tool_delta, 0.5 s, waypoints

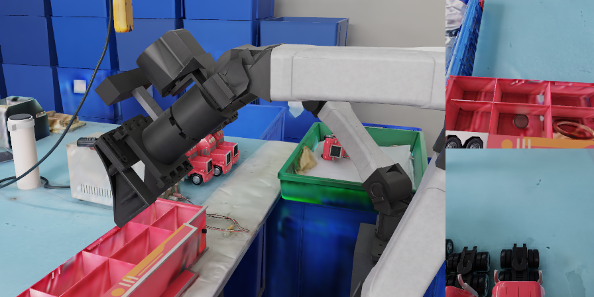R -32 407 1413, -78 56 28, 34 1 94, 70. L -116 280 596, -71 66 25, 33 0 94, 74. Camera 507, 0 31 95, 100 0 0

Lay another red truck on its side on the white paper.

R497497501501499501458 L500500500500500500500
